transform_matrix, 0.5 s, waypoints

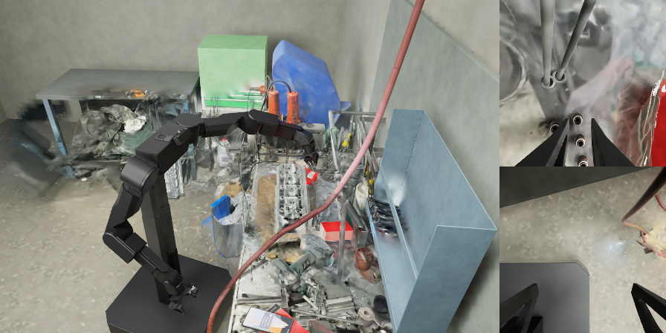R 313 -271 -328, 44 0 -90, 0 -100 0, 99. L 687 539 33, 38 -20 -91, -11 -98 17, 23. Base. Camera 980 -1190 1214, -30 77 -56, 93 36 0
right matrix: 0.898 -0.001 0.440 0.313 0.001 -1.000 -0.004 -0.271 0.440 0.004 -0.898 -0.328; gripper: 0.099
left matrix: 0.921 -0.106 0.375 0.687 -0.033 -0.980 -0.196 0.539 0.389 0.168 -0.906 0.033; gripper: 0.023
base: 0.000 0.000 0.000

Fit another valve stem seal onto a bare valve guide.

right matrix: 0.898 0.000 0.440 0.313 0.002 -1.000 -0.004 -0.271 0.440 0.004 -0.898 -0.328
left matrix: 0.922 -0.109 0.371 0.686 -0.038 -0.980 -0.194 0.540 0.385 0.165 -0.908 0.019; gripper: 0.024
base: 0.000 0.000 -0.001
